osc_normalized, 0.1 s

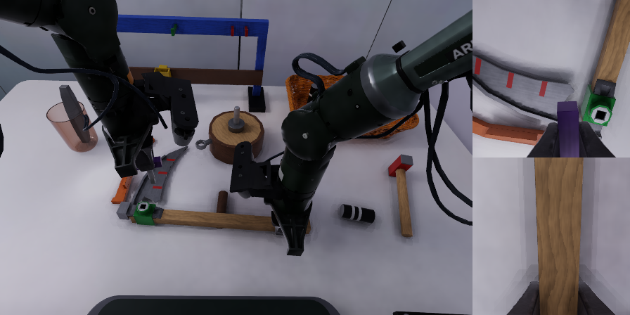R 191 -112 21, -2 1 -100, 100 -6 -3, 20. L 246 115 123, -1 -8 -100, -97 -22 3, 12. Camera -19 -18 439, 65 -3 -76, 0 -100 3

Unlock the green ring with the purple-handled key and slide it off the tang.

[0.000, 0.000, 0.000, 0.000, 0.000, 0.000, 1.00, -0.027, 0.019, 0.002, -0.005, 0.001, -0.048, 1.00]
